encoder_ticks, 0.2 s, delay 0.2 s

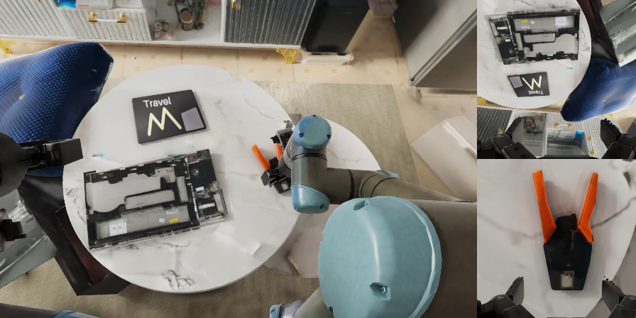R joints 77 -75 137 -152 -90 158, 411 -179 145, 0 0 -100, 17 -99 0, 88. L joints 72 -127 111 -103 -81 -14, 373 288 610, 50 0 -87, 1 100 1, 88. Camera 146 67 1070, 35 -13 -93, -17 -98 7
2927,1196,3607,314,1027,3846,88,2863,598,3314,875,1122,1889,88

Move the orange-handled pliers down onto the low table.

2924,1222,3574,320,1027,3837,88,2863,598,3314,875,1122,1889,88
